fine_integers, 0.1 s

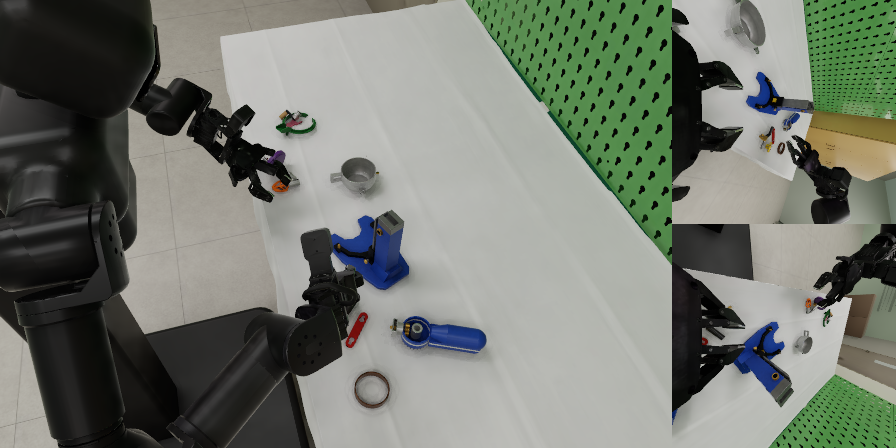R 390 -93 132, 31 71 -64, 95 -18 26, 23. L 307 167 122, 60 -70 -39, -72 -68 12, 59. Camera 242 -662 1050, 14 60 -79, 97 -23 0
39013,-9345,13206,-18803,-17543,-11133,2343,30737,16692,12236,21008,-8054,13174,5927

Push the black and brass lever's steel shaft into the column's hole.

38187,-8917,12700,-18575,-19572,-10422,2293,30683,16764,12170,21041,-8017,13176,6066
